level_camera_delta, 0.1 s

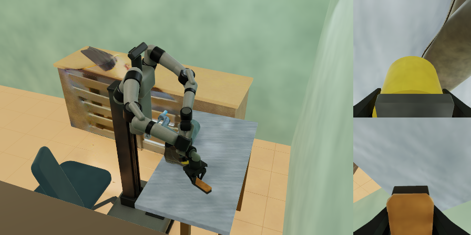R 96 1099 1063, 10 99 -14, 81 0 59, 34. L 49 1138 1287, 1 100 1, 7 -1 100, 55. Camera 1250, 0 56 83, 100 0 0

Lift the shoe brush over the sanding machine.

R501502499500493501488 L444514461499502501489
